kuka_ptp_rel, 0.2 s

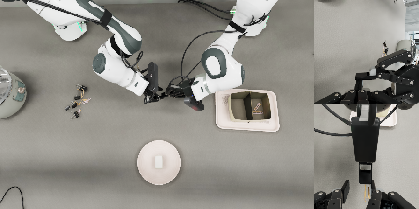R joints 11 34 36 -114 27 163 -76, 461 15 137, -1 57 -82, 100 2 0, 41. L joints -23 27 -14 -118 -92 142 45, 470 33 146, 0 -83 -56, -1 -56 83, 2. Camera 835 42 1035, -34 -4 -94, -1 100 -4

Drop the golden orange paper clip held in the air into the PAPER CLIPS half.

R: PTP_REL {A1 0.68, A2 -3.43, A3 -1.66, A4 -4.60, A5 1.75, A6 2.96, A7 2.79}
R: GRIP(40.2)
L: PTP_REL {A1 0.33, A2 -2.42, A3 1.49, A4 -2.60, A5 2.64, A6 0.19, A7 -1.40}
L: GRIP(0.4)
